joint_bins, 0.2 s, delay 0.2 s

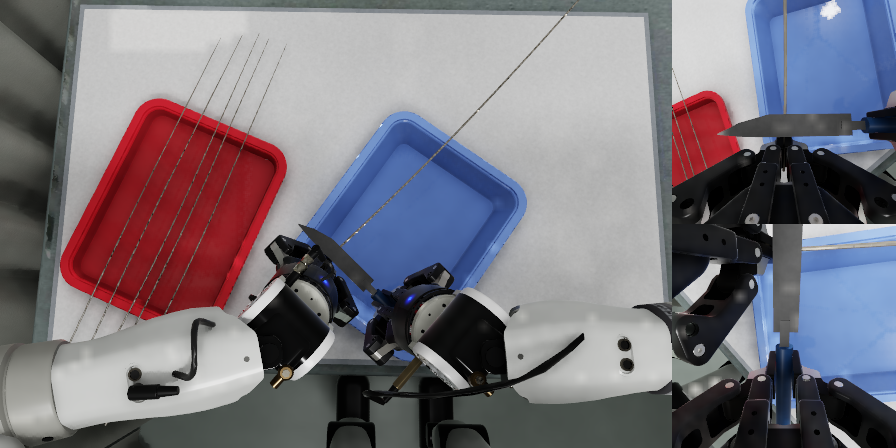R joints -55 -8 84 -106 32 44 73, 293 56 157, 15 27 -95, 75 -66 -7, 16. L joints -54 42 -85 -120 -41 34 -66, 345 134 159, 39 -15 -91, -68 -71 -17, 4. Camera 290 113 837, 15 1 -99, 2 -100 -1

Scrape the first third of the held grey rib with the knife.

126 116 121 132 121 111 125 0 128 128 128 128 128 128 128 5
